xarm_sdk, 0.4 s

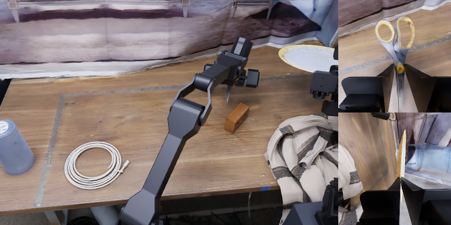R 320 -328 235, 87 -21 -44, 43 -10 90, 1. L 544 -118 69, 67 -23 -70, -33 -95 0, 18. Camera -317 214 768, 71 -9 -70, -12 -99 0
right.set_servo_cartesian([319.8, -327.8, 234.8, 115.9, -0.1, 76.6])
right.set_gripper_position(10)
left.set_servo_cartesian([543.8, -118.1, 69.5, 180.0, -45.3, -19.0])
left.set_gripper_position(180)

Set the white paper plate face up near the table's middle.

right.set_gripper_position(0)
left.set_servo_cartesian([544.2, -118.2, 56.1, 179.9, -45.4, -19.0])
left.set_gripper_position(0)
